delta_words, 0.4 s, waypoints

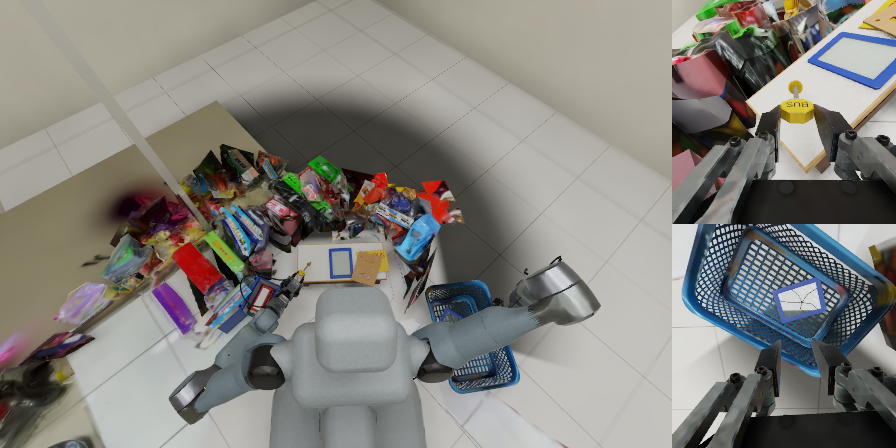R 596 1264 270, 0 100 0, -67 0 74, 30. L -169 1423 494, 38 44 81, 78 33 -54, 30. Camera 1647, 0 88 47, 100 1 0

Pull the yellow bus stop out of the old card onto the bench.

R near 1 open 1 L right 44 down 34 away 4 tipaway 6 ccw 5 tipright 20 close 4
